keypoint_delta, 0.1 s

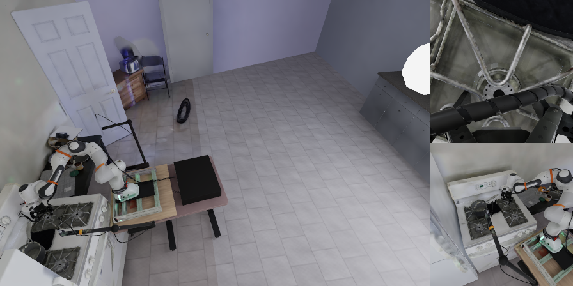R -1387 1741 896, 8 98 -18, -85 -3 -52, 86. Camera 1767, 0 70 71, 100 0 0

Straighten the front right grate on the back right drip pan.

R502482508505499510496504507
